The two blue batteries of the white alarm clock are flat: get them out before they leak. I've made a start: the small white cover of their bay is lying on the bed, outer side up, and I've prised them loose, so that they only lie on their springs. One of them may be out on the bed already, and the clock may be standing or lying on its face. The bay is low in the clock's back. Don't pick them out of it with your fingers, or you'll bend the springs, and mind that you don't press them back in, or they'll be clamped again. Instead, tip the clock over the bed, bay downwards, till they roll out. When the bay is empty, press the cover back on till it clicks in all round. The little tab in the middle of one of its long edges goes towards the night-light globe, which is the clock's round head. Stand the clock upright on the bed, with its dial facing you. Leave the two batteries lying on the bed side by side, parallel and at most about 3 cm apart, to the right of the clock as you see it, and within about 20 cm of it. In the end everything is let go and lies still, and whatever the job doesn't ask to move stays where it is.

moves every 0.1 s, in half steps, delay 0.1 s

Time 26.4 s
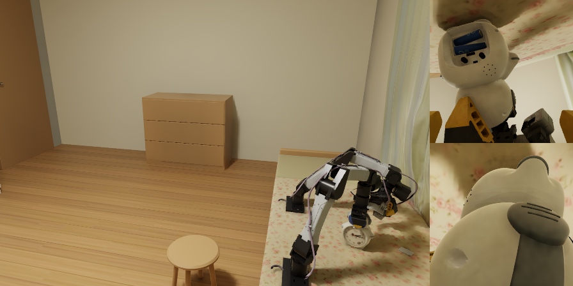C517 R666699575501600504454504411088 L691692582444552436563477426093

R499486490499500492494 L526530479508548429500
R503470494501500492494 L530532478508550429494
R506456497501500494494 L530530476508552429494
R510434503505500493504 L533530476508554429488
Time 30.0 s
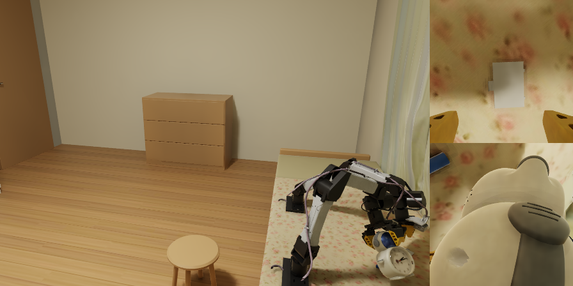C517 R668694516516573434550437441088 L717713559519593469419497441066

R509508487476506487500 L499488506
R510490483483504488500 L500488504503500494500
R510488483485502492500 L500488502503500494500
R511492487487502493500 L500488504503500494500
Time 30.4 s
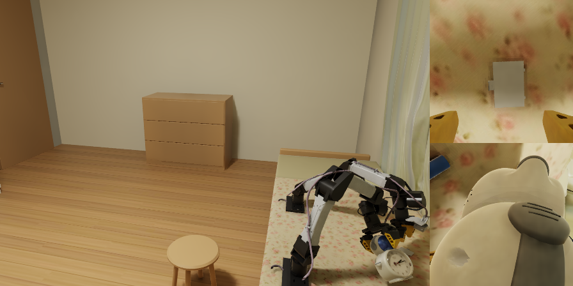C517 R667699516516566427546429446088 L717713559519593469419497441066

R509492487487500495500 L500488504503500494500
R511492487487500495500 L500488504503500494500
R511492487487500495500 L500488504503500494500
R511492487487500495500 L500488504503500494500
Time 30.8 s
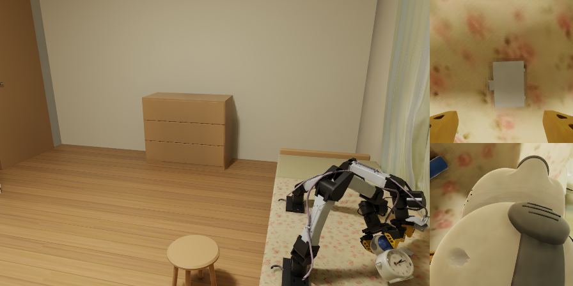C517 R667699516516566427545429446088 L717713559519593469419497441066

R511494489487500495500 L500488504503500494500
R509494489487498495500 L498488504
R509494489488498497500 L498488502
R509494487488498497500 L496486498
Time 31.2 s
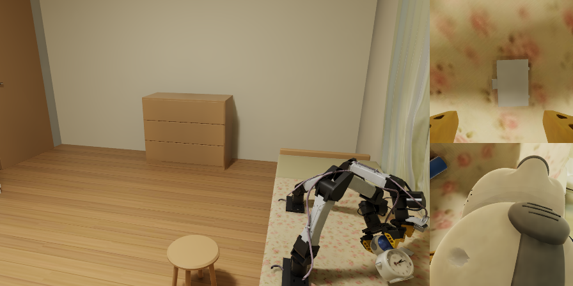C517 R667698516517566426544428446088 L717714560520593471419499441066

R509494487488498497500 L498482496
R509494487488498497500 L498482496
R507476487488498497500 L495482494
R507460487488498497500 L495482494
R508446501504498502500 L495482494
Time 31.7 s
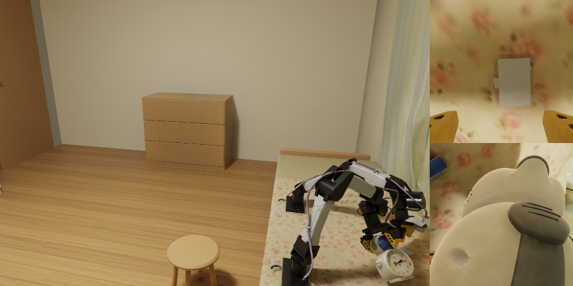C517 R667698516516566426545429446088 L717714560521594471419500441066

R512436515522498501500 L495482494
R510438535545500505500 L495482494
R501444544562498511500 L495482494
R496456549572500514500 L495482494
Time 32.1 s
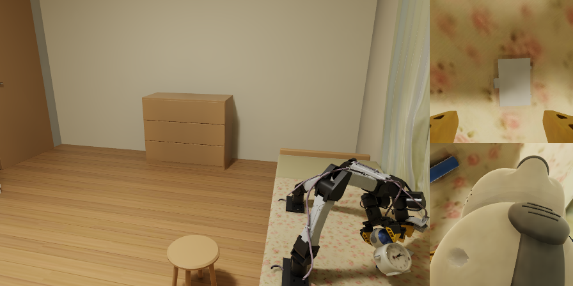C517 R667692521513576436548439437088 L717714560521594472419500441066

R492464555576498517500 L495482494
R487474562581496519500 L495482494
R488482568583494519500 L498482496
R486486570585494520500 L498484496
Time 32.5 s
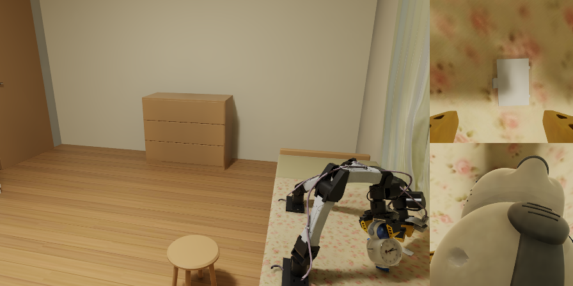C517 R665688529503595468551471419088 L717713560521593471419500441066

R484484572587494520500 L500492498
R487482576591496518500 L501508490498498500500
R487482580591496518500 L502522480498496498500
R485482580593496520500 L500538468498494498495
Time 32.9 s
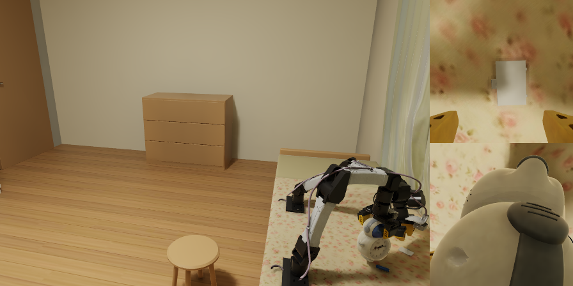C517 R663688538492600506551509415088 L717712559522593470419500442066

R483484580595496521500 L498560464500492500495
R483494578595496525500 L499574476502492504500
R485502578596498527500 L503584488507492505500
R486514572592498526500 L504582502507494507500
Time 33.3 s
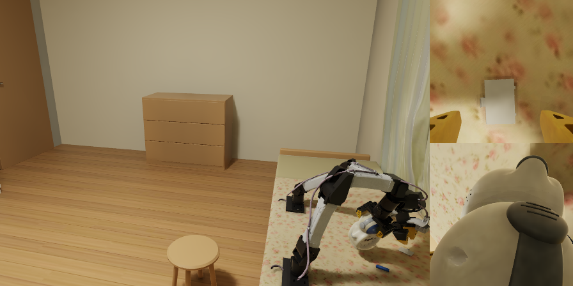C517 R661686546485591540550542424088 L717712553526590466419501441062

R489520564589500522500 L503578506507494507500
R494534557587502518500 L497576508509496509500
R500546554584504517500 L495572511509496509500
R501550548574502514500 L497572508509496507500
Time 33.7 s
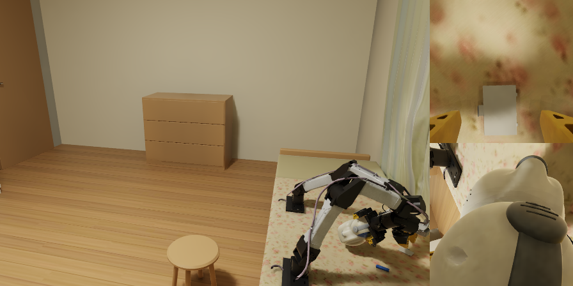C517 R656694555470564570540576448088 L718716552527590466420502440062

R503548540565504509500 L495574511509496509500
R511520527548506501500 L495566509509496509500
R514498519534510496500 L497560508507496509500
R513490511522510496500 L497560508507496509500
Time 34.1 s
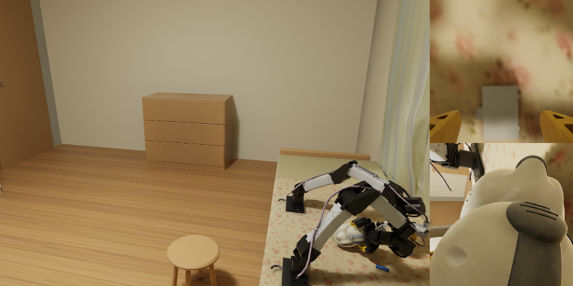C517 R655703559464544582536588469088 L718718552527590467420502440062

R511488509518510500500 L497560508507496509500
R511486507518510502500 L497560508507496509500
R513486507518510502500 L495560509507496509500
R513486509516512502500 L495552509507496507500
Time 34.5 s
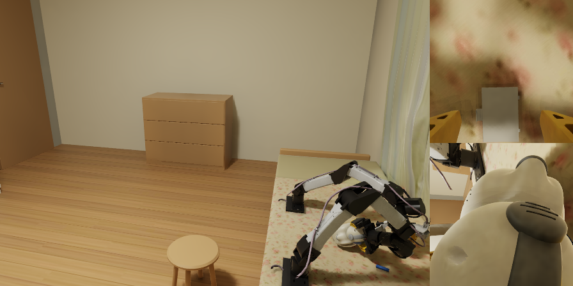C517 R655703559464543583538588471088 L718720552527591467420502440062

R513488509517512504500 L497534506505498506500
R513488507517512504500 L500516502
R513488507517512504500 L502512500
R513488507515512504500 L502512500
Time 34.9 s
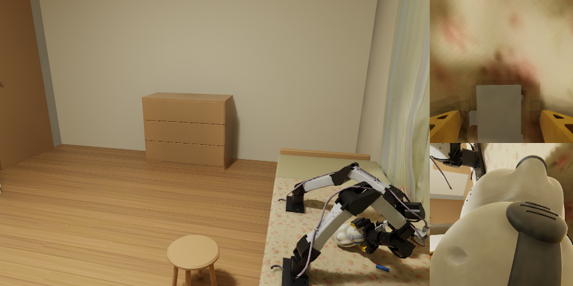C517 R655703559464543583539588471088 L717724553525592469420501439062

R513488507515512504500 L502512500
R513488507515512506500 L502510500
R513488507515512506500 L502510500
R513488507515512504500 L502510500
R513488507515512504500 L502510500
R513488507515512504500 L502510500
R513488507515512504500 L502508500
R513488507515512506500
R513488507515512506500
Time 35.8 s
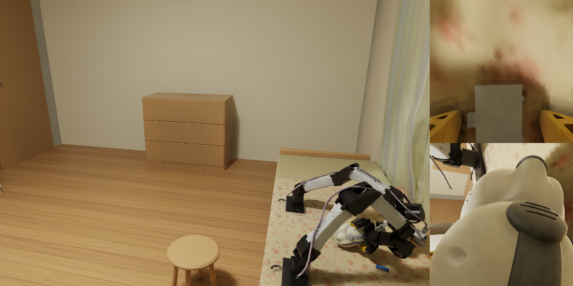C517 R655703559464543583539588471088 L717726553524592470421501439062

R513488507515512504500
R513488507515512504500 L504502500500498500494
R513488507515512506500 L504504500500498500494
R513488507515512506500 L502504500500500500488
R513488507515512504500 L502504500500500500488
R513488507515512504500 L500504500500500500488
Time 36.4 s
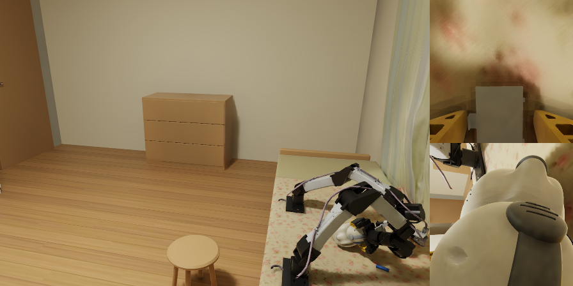C517 R655703559464543583539588471088 L717726553525592470421501439049

R513488507515512504500 L500504500500500500488
R513488507515512506500 L500504502500500500488
R513488507515512506500 L500504502500500500488
R513488507515512504500 L500504502500500500494
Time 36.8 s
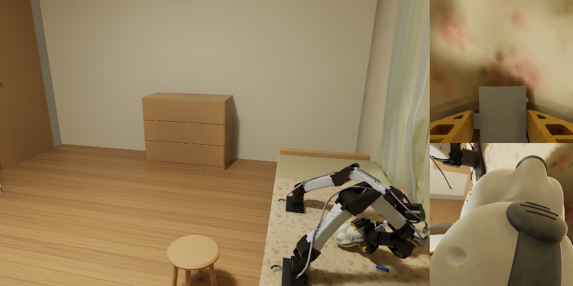C517 R655703559464543583539588471088 L717726553525592470421501439040

R513488507515512504500 L498504502502500502494
R513488507515512506500 L498504502502500502494
R513488507515512506500 L500504502500500500504
R513488507515512504500
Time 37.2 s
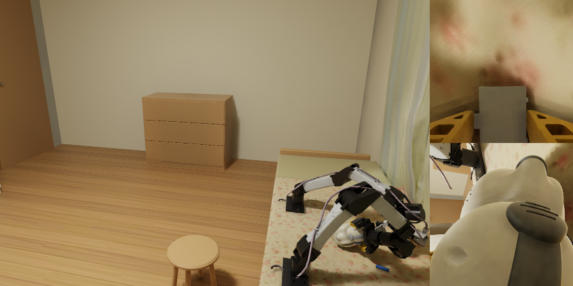C517 R655703559464543583539588471088 L717726553525592470421501439040

R513488507515512504500 L498504502
R513488507515512504500 L498506504
R513488507515512506500 L499506506
R513488507515512506500 L495490511502500502500
R513488507515512504500 L492474515504500504500
R513488507515512504500 L490440517502498502500
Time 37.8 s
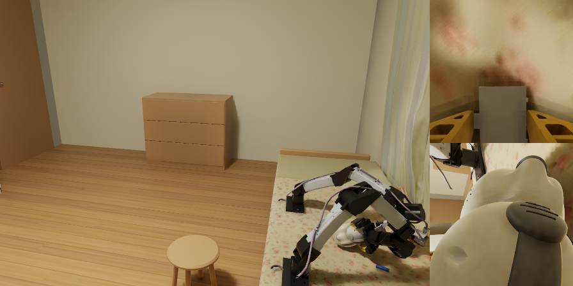C517 R655703559464543583539588471088 L717726553525592470421501439040

R513488507515512506500 L494404515498498498500
R513488507515512506500 L497376510493500493500
R513488507515512504500 L500350504486500487500
R513488507515512504500 L507356495482500486500
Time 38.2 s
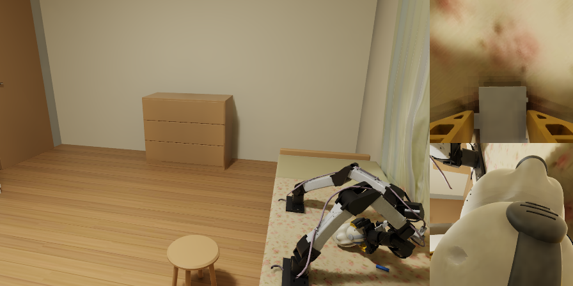C517 R655703559464543583539588471088 L713723557519595476421501439040

R513488507515512506500 L511378491482500486500
R513488507515512506500 L511410493486500487500
R513488507515512504500 L504440500491500491500
R513488507515512504500 L500450500493500493500
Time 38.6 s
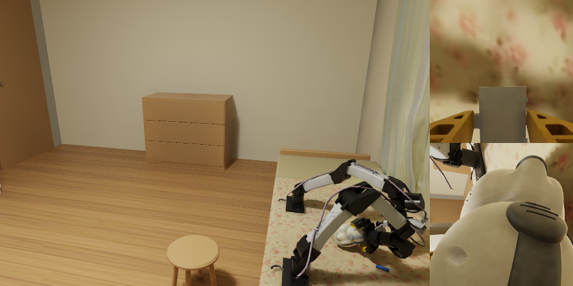C517 R655703559464543583539588471088 L714714556522594473421501439040

R513488507515512506500 L498456502493502495500
R513488507515512506500 L496458504495502494500
R513488507515512504500 L498454504493502495500
R513488507515512504500 L500448502493500493500
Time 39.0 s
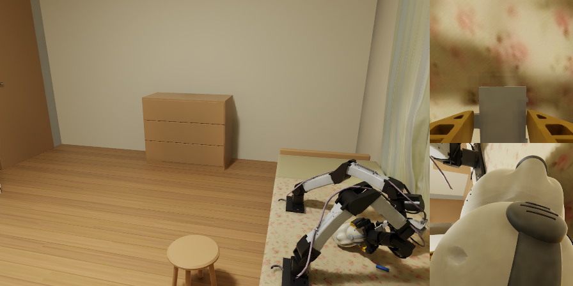C517 R655703559464543583539588471088 L714715557522594473421501439040

R513488507515512506500 L502444500491502493500
R513488507515512506500 L502442502491502493500
R513488507515512504500 L502442500491502493500
R513488507515512504500 L502442500493500493500
R513488507515512506500 L502444500493500493500
R513488507515512506500 L502442500493500493500
R513488507515512504500 L502442500491502493500
R513488507515512504500 L502442500491502493500
R513488507515512506500 L502442500491502493500
R513488507515512506500 L502444500493502493500
R513488507515512504500 L502442500493500493500
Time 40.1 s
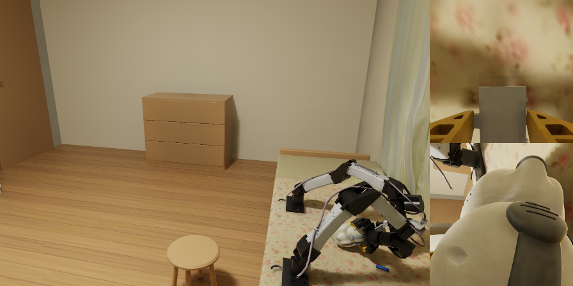C517 R655703559464543583539588471088 L714716557521594474421501439040

R513488507515512504500 L502448500493500493500
R513488507515512506500 L504454502493500495500
R513488507515512504500 L502456502493500495500
R513488507515512504500 L502458500493502495500
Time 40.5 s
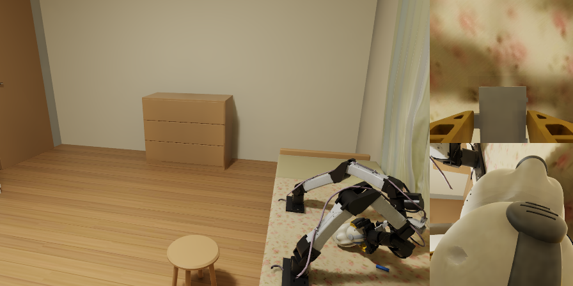C517 R655703559464543583539588471088 L714714557522594473421501439040

R513488507515512506500 L500458500495502494500
R513488507515512506500 L500460500495502494500
R513488507515512504500 L502462500495500494500
R513488507515512504500 L502462502495500494500
R513488507515512506500 L502462502495500494500
R513488507515512506500 L502462502495500494500
R513488507515512504500 L502462500495502494500
R513488507515512504500 L500462500495502494500
R513488507515512504500 L502462500493500495500
R513488507515512506500 L502462500493500495500
R513488507515512506500 L500462502496500496500
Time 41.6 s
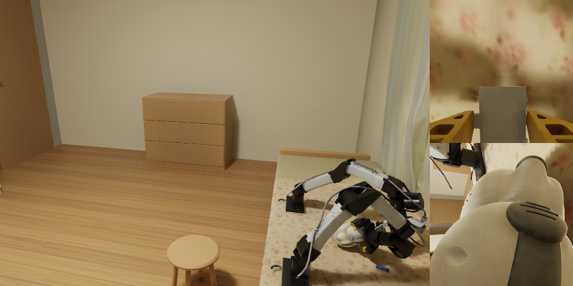C517 R655703560464543583539588471088 L714713557523593472421501439040

R513490507515512504500 L500462502496502496500
R511490505513512505500 L500462500495502494500
R511490505513510505500 L502460500495502494500
R511490505513510505500 L502462500495500494500
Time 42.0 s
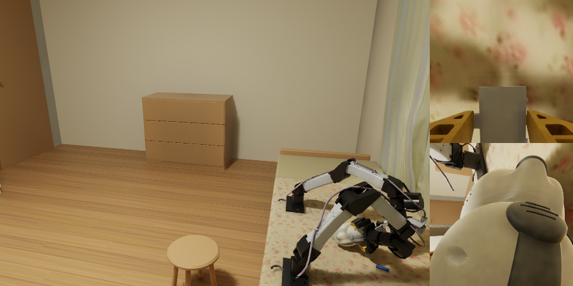C517 R655702560465542584538588472088 L714713557523593472421501439040

R511490505513510505500 L502460500495500494500
R511490505513510505500 L502460500495500494500
R511490505513510505500 L502460500493502495500
R510490503513510505500 L502462500495502494500
R510492503512510503500 L502462500495502494500
R510492503510508503500 L502462500495500494500
R507492505508508503500 L502462500495500494500
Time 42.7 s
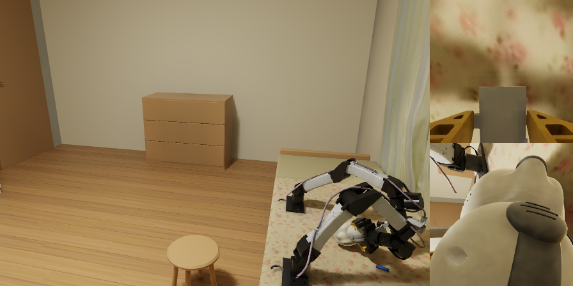C517 R655702560466540585537589473088 L714713557523593472421501439040

R506492503508506503500 L502462500493500495500
R506492503508506503500 L502462500495502494500
R507496505506508503500 L482460520495510494500
R505502506506508501500 L462458539497518494500
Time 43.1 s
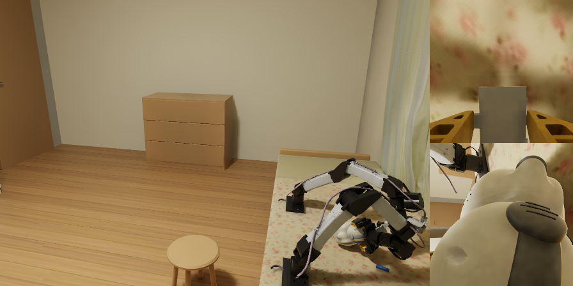C517 R655702560466540585537589473088 L714714557523593472421501439040

R503506506506510501500 L433450568499534492500
R499508506506510503500 L417444580497546490500
R499508506504512504500 L396446590497564488500
R496514504502510502500 L386450592497576488500
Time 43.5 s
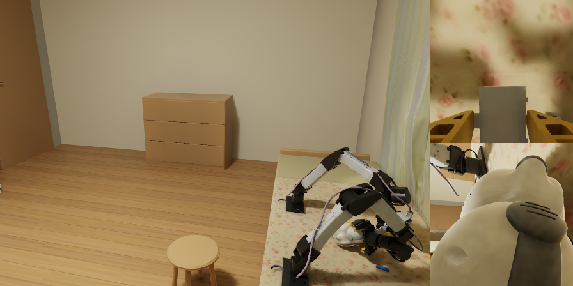C517 R655704561468538587535590474088 L703711569521593470413504451040

R496510500498506500500 L379458588496586486500
R496508498 L381460584494594487500
R496506496494498499500 L385462571492598483500
R496506496494498497500 L392464563490600481500
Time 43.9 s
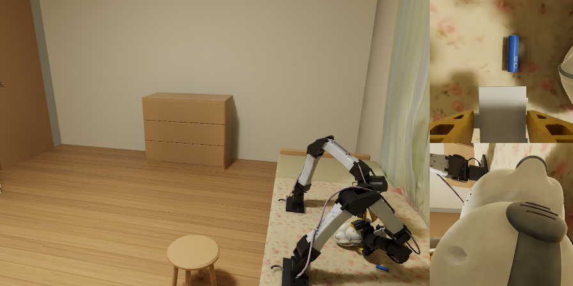C517 R655705562471535589532591475088 L686706584514593465402508483040

R495506494494498497500 L399468550488600481500
R495506494494496497500 L402470541486600481500
R495506494494496497500 L409472529484600480500
R498508496493496495500 L413472518479600478500
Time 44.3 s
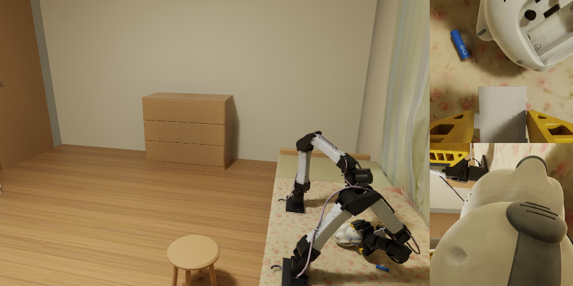C517 R655705562472535589532591474088 L670701595502590457407518533040

R498508496493496495500 L420466505475600477500
R497508494493496495500 L423460497473600475500
R495506494494496497500 L435452473469600473500
R495506494494496497500 L442448454465600472500
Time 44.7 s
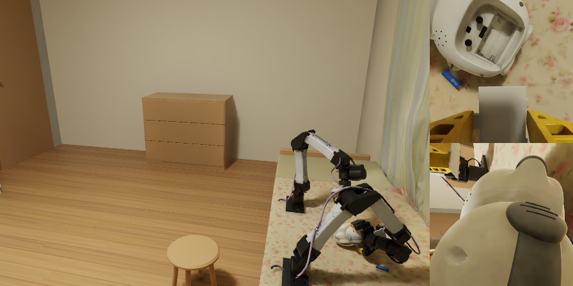C517 R655705562472535589532591474088 L662697596493587451430530564040

R498508496493496495500 L460452436465586474500
R498508496493496495500 L475454420463574476500
R497508494493496495500 L477498436478548486500
R495506494494496497500 L471536457492528497500
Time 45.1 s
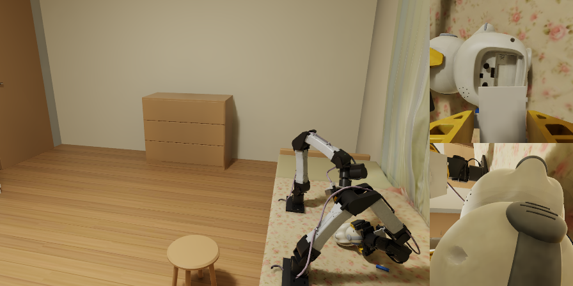C517 R655705562472535589532591474088 L657692587481581444470550581040

R495506494494496497500 L473534479498514502500
R498508496493496495500 L477528497503508508500
R498508496493496495500 L484526500505504509500
R497508494493496495500 L486532498505504509500
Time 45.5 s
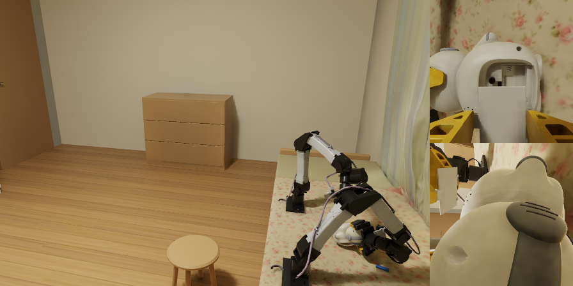C517 R655705562472535589532591474088 L655696583479580444477552582040

R495506494494496497500 L486530498505504509500
R495506494494496497500 L484520500503504508500
R498508496493496495500 L484510500501504508500
R498508496493496495500 L484508500501504506500
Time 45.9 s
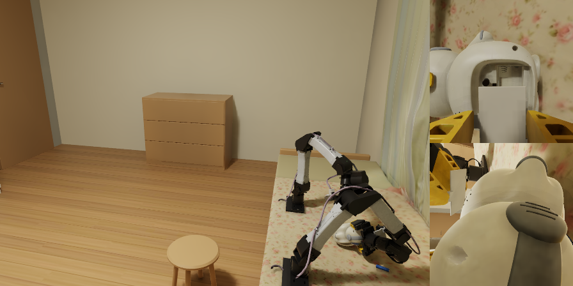C517 R655705562472535589532591474088 L655698583478581445476550583040

R497508494493496495500 L484508500501504506500
R495506494494496497500 L484508500501504506500
R495508494494496497500 L486508502501504506500
R498508496493496495500 L486508502501502506500
R498508496493496495500 L488508501501502506500
R497508494493496495500 L488506499501502506500
R495506494494496497500 L488504499501502506500
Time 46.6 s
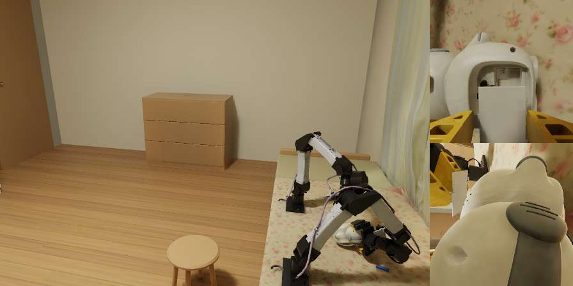C517 R655705562472535589532591474088 L655699583478581446476549584040

R495506494494496497500 L488504499501502506500
R498508496493496495500 L490504499499502506500
R498508496493496495500 L490504499501502506500
R497508494493496495500 L490504499501502506500
R495506494494496497500 L490504499501502506500
R495506494494496497500 L490504499499502506500
R498508496493496495500 L490504499499502506500
R498508496493496495500 L490502499
R497508494493496495500 L492502499
R495506494494496497500 L492502499
R495508494494496497500 L492502499
R498508496493496495500 L492502499
R498508496493496495500 L492502499
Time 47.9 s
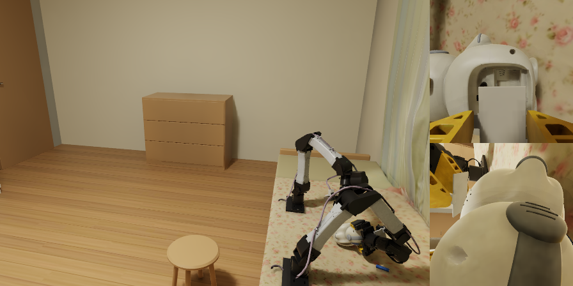C517 R655705562472535589532591474088 L654699583477581446476549584040

R495508494493496495500 L494504501
R495506494494496497500 L494504501
R495506494494496497500
R498508496493496495500
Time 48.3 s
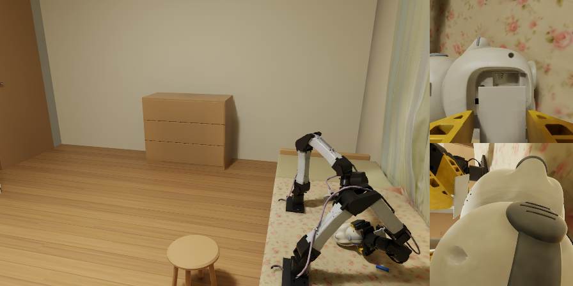C517 R655705562472535589532591474088 L654699583475580446476549584040

R498508496493496495500
R495508494493496495500
R495504494494496497500 L496506498498502500500
R495500494494496497500 L493510495494506501500
R498500496493496495500 L493516495494506501500
R498500496493496495500 L493520493494506501500
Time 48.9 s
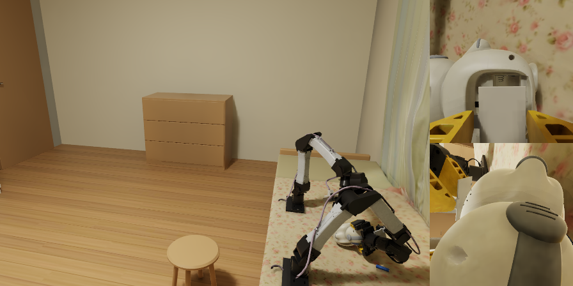C517 R655705562472535589532591474088 L653701582475579444476551583040

R497500494493496495500 L494514497496506500500
R497500494493496495500 L496512496
R497500494493496495500 L499512494
R498500496493496495500 L501512494
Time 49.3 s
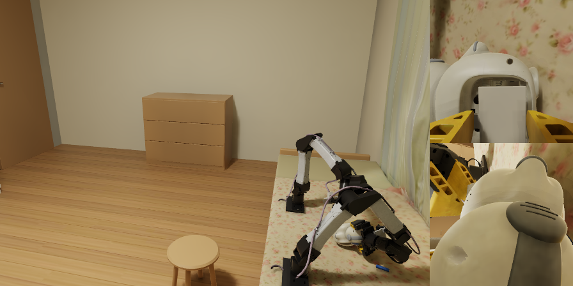C517 R655705562472535589532591474088 L652703581473578443477552582040

R498500496493496495500 L499514494
R498500496493496495500 L499514494
R497502494496498496500 L499512494
R497502494496498496500 L500508498
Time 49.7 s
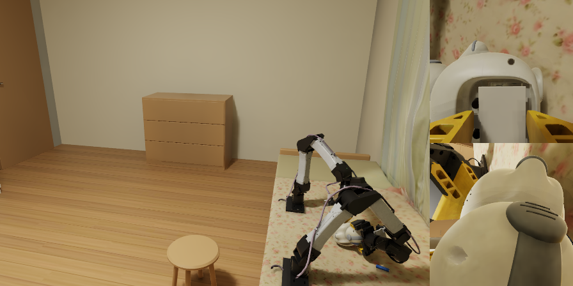C517 R655704562472535589532591474088 L653705580473577443477553582040

R498502496496496496500
R498502496496496496500
R498502496496496496500
R498502496496498496500
R498502496495498494500
R498502496496496496500
R498502496496496496500
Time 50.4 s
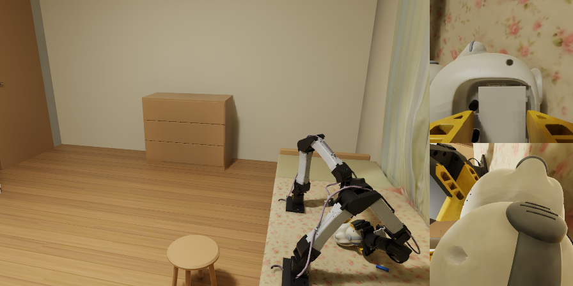C517 R655704562472535589532591474088 L652706580473578443478552582040

R498502496496496496500
R498502496496498496500
R498502496496496496500
R498502496496496496500
R498502496496496496500
R498502496496496496500 L502502500500500500490
R498502496496496496500 L504504500
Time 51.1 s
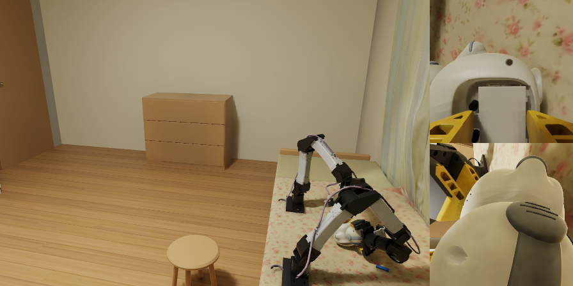C517 R655704562472535589532591474088 L652706580473578443478553582040

R498502496496496496500 L502504500
R498502496496498496500 L502502500
R498502496496498496500 L502500500500500500514
R498502496496498496500 L502500500500500500507
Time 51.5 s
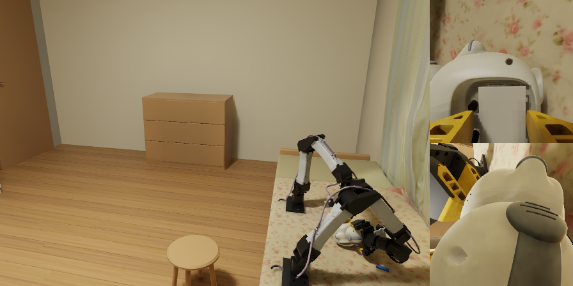C517 R655704562472536589532591474088 L653707579472578443479553582042

R498502496496498496500
R498502496
R498502496
R498502498
